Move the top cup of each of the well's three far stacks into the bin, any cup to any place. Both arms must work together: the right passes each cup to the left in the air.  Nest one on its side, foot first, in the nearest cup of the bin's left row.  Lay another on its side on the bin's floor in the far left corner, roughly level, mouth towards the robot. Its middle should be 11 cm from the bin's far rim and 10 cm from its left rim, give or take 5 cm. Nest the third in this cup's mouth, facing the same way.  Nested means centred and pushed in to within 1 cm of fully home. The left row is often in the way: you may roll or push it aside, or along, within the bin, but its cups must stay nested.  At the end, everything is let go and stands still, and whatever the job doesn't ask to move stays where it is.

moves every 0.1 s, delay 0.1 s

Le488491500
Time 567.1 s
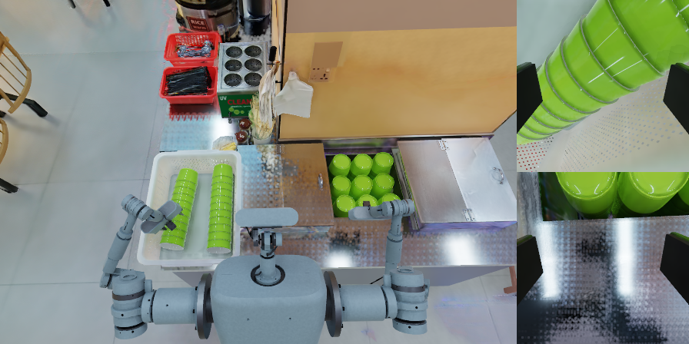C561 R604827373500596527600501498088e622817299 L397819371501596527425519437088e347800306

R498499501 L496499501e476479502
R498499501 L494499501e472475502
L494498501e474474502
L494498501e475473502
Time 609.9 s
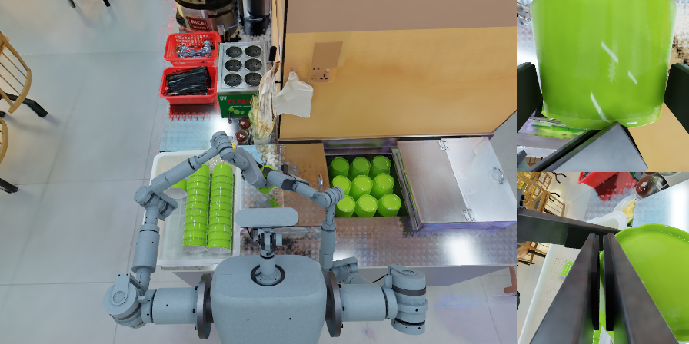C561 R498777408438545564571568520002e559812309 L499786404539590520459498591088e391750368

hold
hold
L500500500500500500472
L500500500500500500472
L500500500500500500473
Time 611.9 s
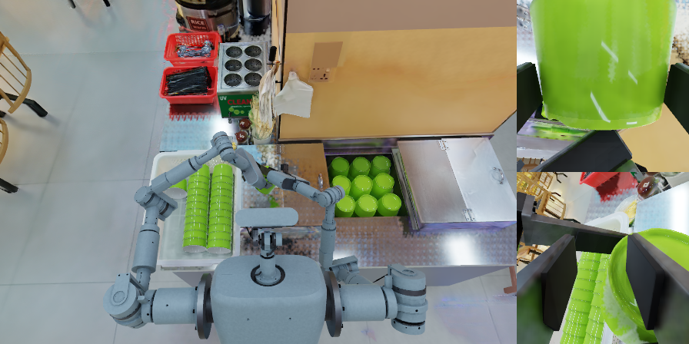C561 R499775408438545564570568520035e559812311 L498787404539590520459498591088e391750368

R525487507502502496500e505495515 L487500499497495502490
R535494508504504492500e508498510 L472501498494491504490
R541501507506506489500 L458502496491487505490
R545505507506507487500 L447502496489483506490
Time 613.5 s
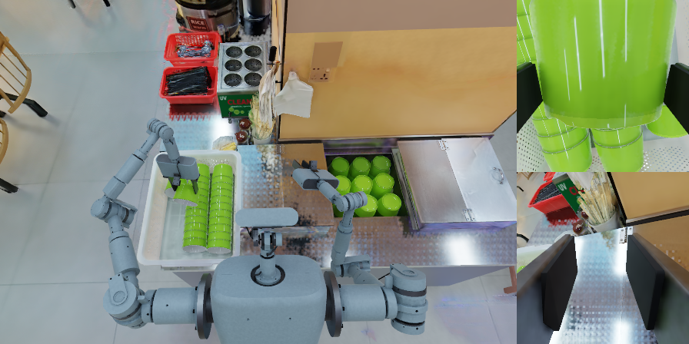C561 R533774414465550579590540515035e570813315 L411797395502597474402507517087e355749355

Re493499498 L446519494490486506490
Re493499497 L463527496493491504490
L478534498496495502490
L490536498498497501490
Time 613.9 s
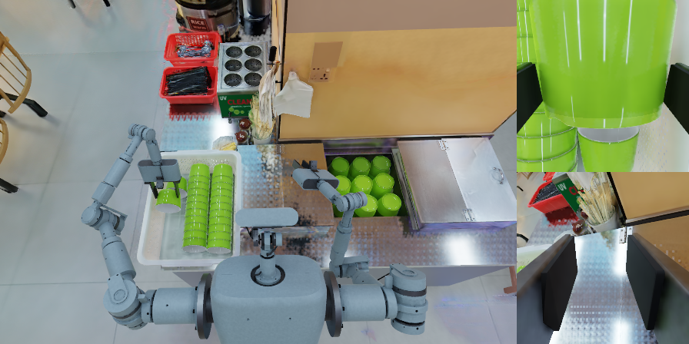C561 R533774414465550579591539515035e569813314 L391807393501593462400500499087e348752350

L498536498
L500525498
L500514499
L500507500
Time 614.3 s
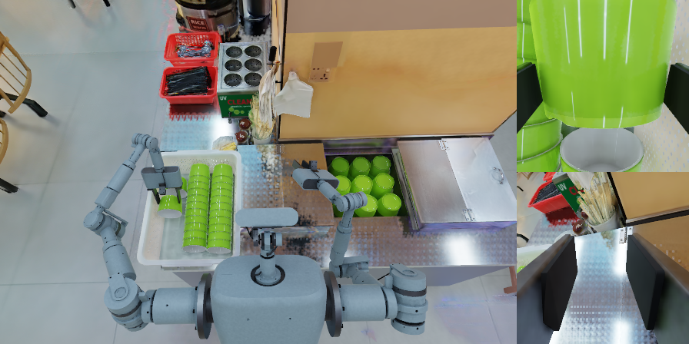C561 R533774414465550579590540515035e569813314 L389820393501592461400499497087e348757348

L500502499
hold
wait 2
L500504502
L500507504
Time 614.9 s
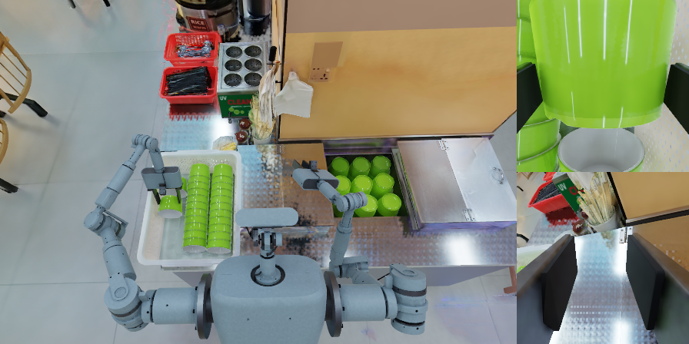C561 R533774414465550579591540515035e569813314 L389821393501592461400500497087e348757348

L500514509
L501521513
L501524515
L500524516501501500490
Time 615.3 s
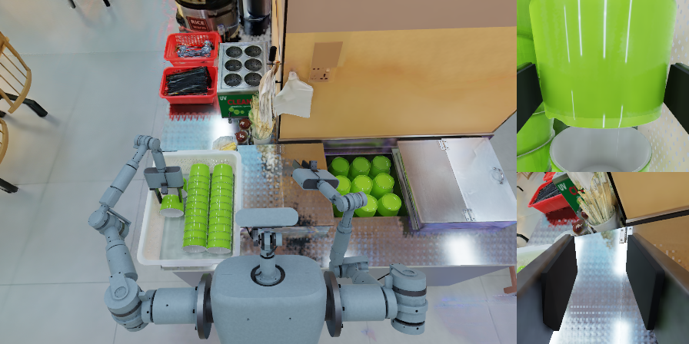C561 R533774414465550579591540515035e569813314 L390829398501592462400500497087e352759350

L500515515
L501507515
L501503514
L500500512
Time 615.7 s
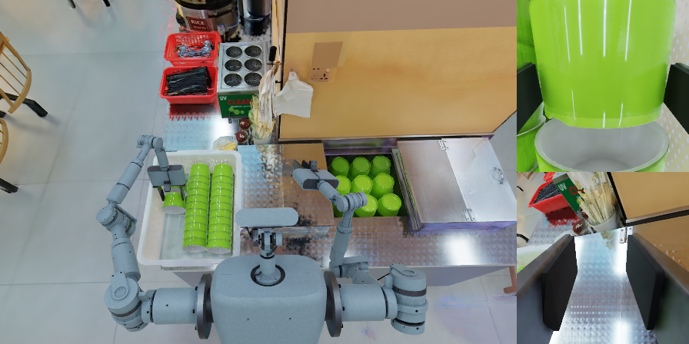C561 R533774414465550579591540515035e569813314 L389834404501593462400500498087e357759353

L500500510
L501500509
L500500507
L500500504
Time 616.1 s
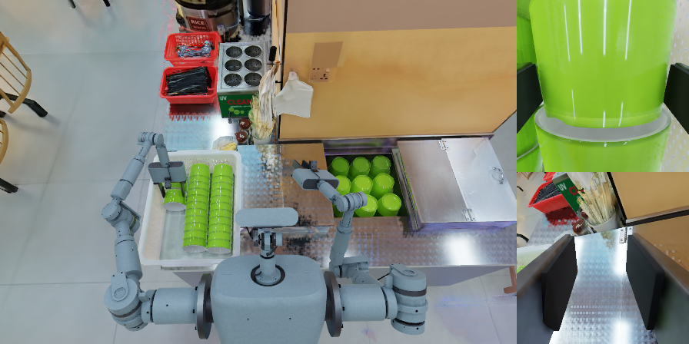C561 R533774414465550579591540515035e569813314 L389835408501592462400500498087e361758356

hold
hold
hold
hold
L500499501500500500514
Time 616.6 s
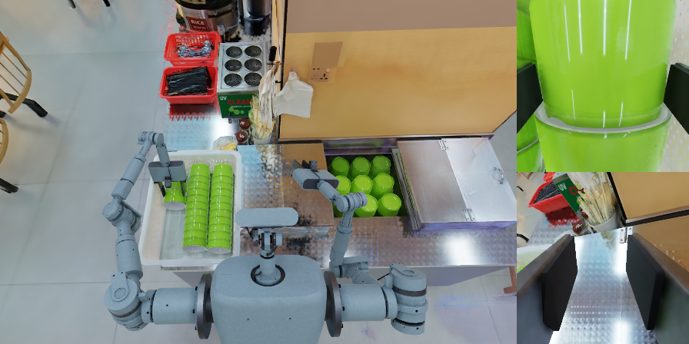C561 R533774414465550579591540515035e569813314 L389835409501593462400500498087e362757356

hold
hold
hold
hold
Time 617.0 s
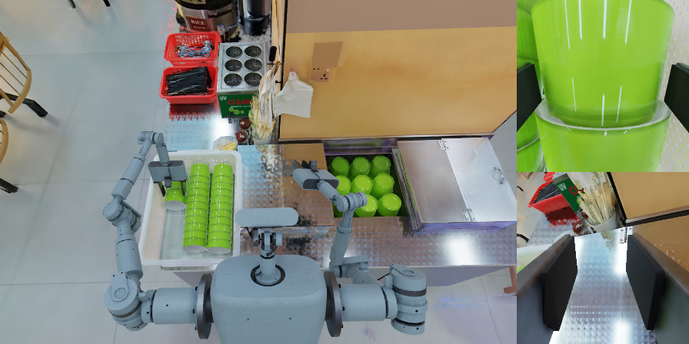C561 R533774414465550579591540515035e569813314 L389834409501593462400500498089e362757357

hold
hold
L500497495
L500493491
L500490483
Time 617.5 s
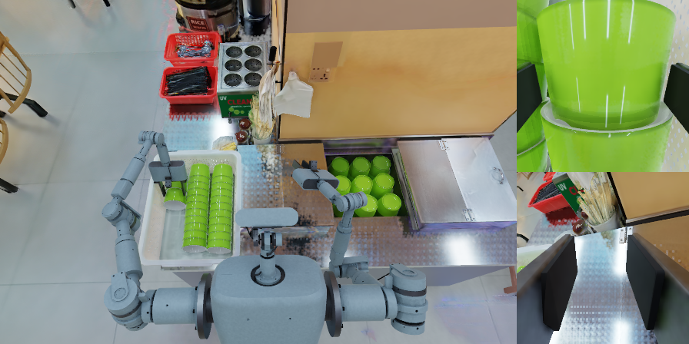C561 R533774414465550579591540515035e569813314 L390833407500593462400500498088e359757355

L500488477
L499489473
L500490472
L499493479
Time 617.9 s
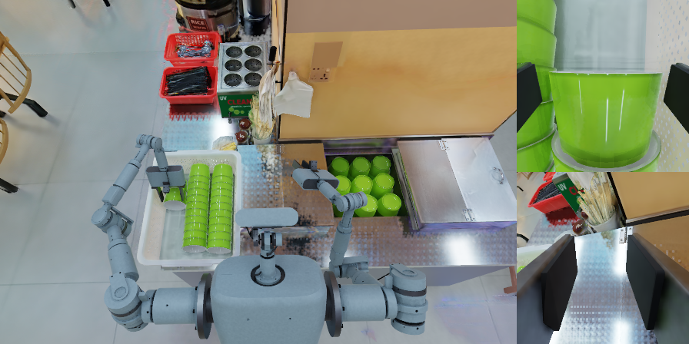C561 R533774414465550579591540515035e569813314 L390828396500593462400500498088e352759350

L499496486
L500498493
hold
hold
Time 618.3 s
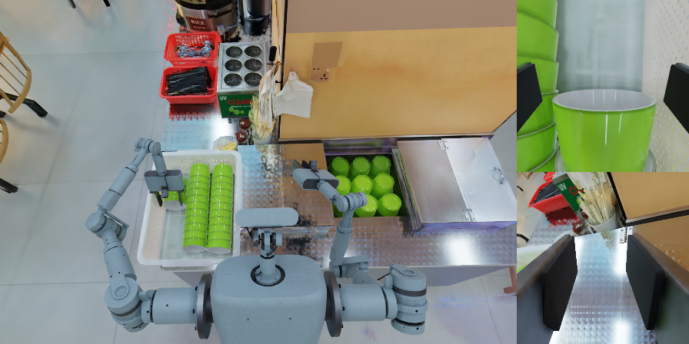C561 R533774414465550579591540515035e569813314 L390827393500593462400500499088e348759347

hold
hold
L499506499500500500466
L498511497500500500466
L498507498499500500483
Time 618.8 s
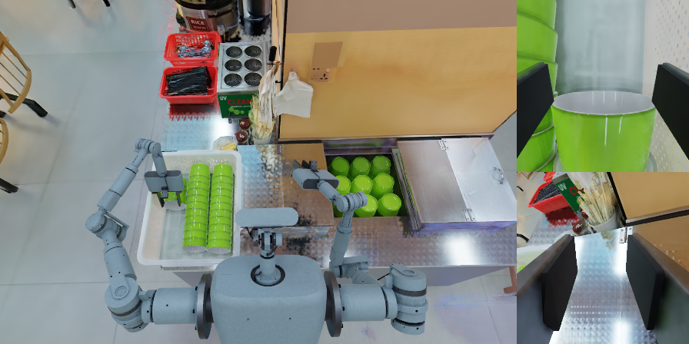C561 R533774414465550579591540515035e569813314 L390828392501593462400500498064e348760347

L499503500
L501501501
L501500501
L500499506
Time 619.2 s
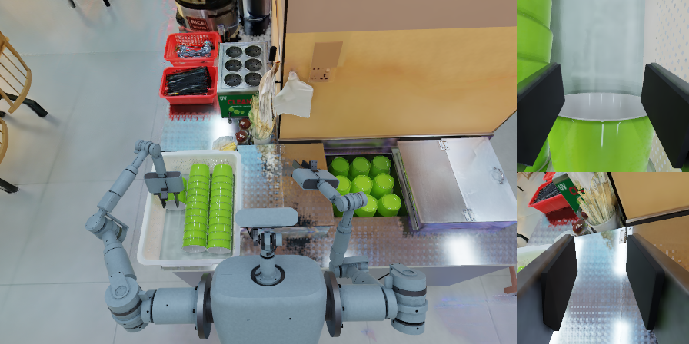C561 R533774414465550579591540515035e569813314 L389829392501592461400500498055e348761347

L499499511
L500500515
L500500518
L500499519
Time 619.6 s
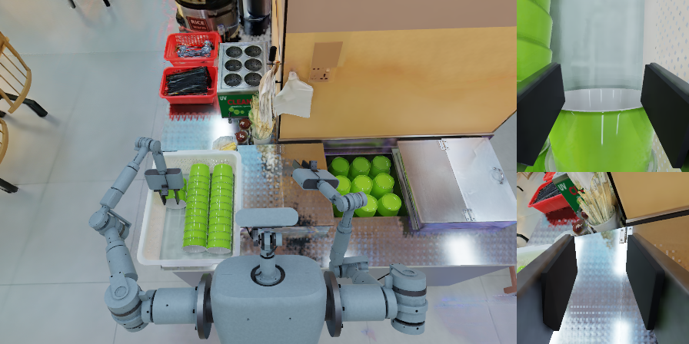C561 R533774414465550579591540515035e569813314 L389830398501592461400500498054e352759350

L500499518
L501499517
L500499515
L500499511
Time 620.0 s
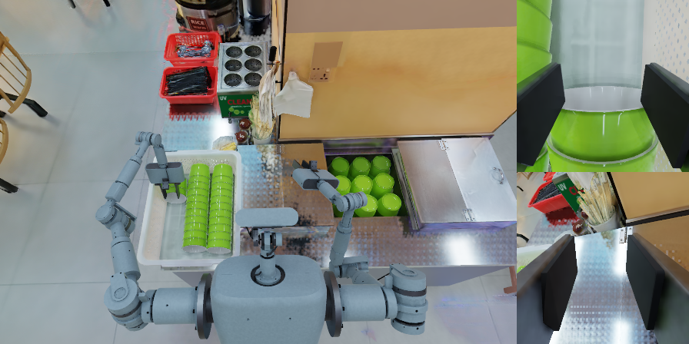C561 R533774414465550579591540515035e569813314 L389829404501592461400500498054e357757354

L501499507
L501500503
hold
hold
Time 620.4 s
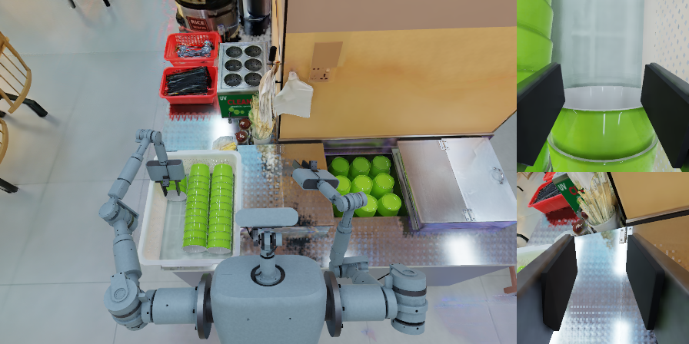C561 R533774414465550579591540515035e569813314 L389829407501592461400500498054e360756356

hold
L500499497500500500533
L500497494500500500533
L501481493501500500517
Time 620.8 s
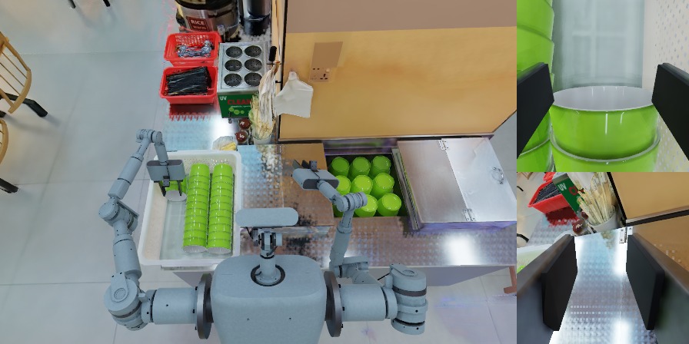C561 R533774414465550579591540515035e569813314 L390829406500592462400500498079e359755356

L500467492
L502457492
L505452492
L504464495
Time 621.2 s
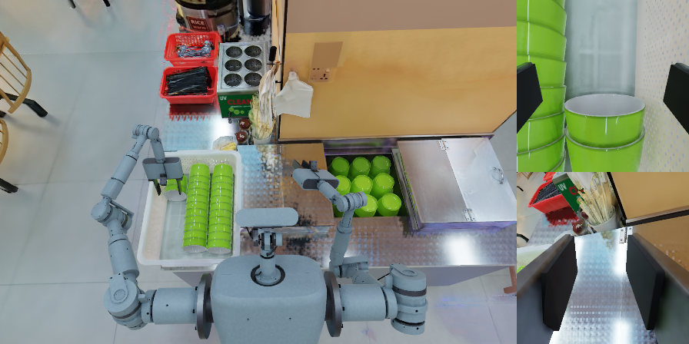C561 R533774414465550579591540515035e569813314 L391812402500592462400499498088e355751354

L503477497
L501489498
L500498500
hold
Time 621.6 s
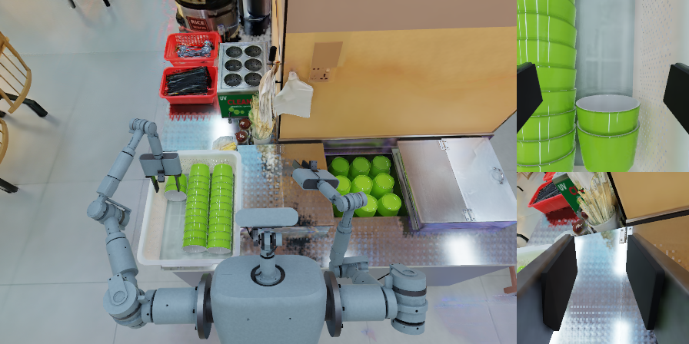C561 R533774414465550579591540515035e569813314 L391806401500593462400500498088e353748355

hold
hold
hold
hold
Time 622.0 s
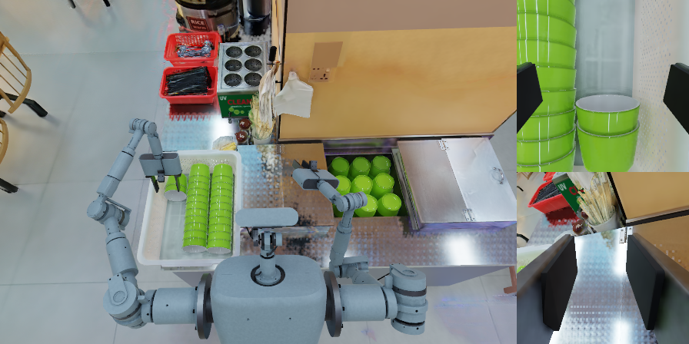C561 R533774414465550579591540515035e569813314 L391806401500593462400500498088e353748355

hold
hold
hold
hold
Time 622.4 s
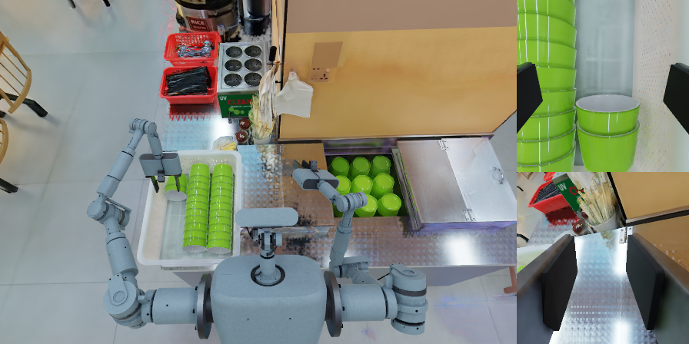C561 R533774414465550579591540515035e569813314 L391806401500593462400500498088e353748355

hold
hold
hold
hold
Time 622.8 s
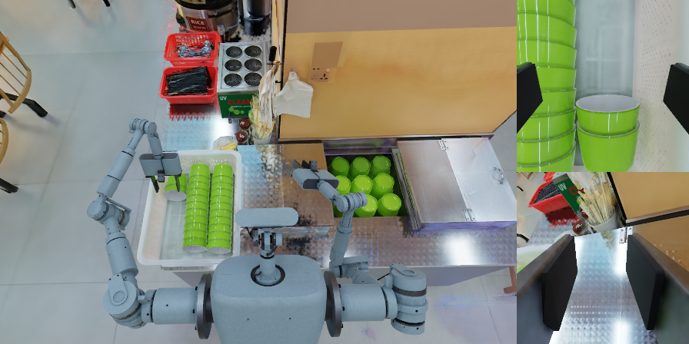C561 R533774414465550579591540515035e569813314 L391806401500593462400500498088e353748355

done
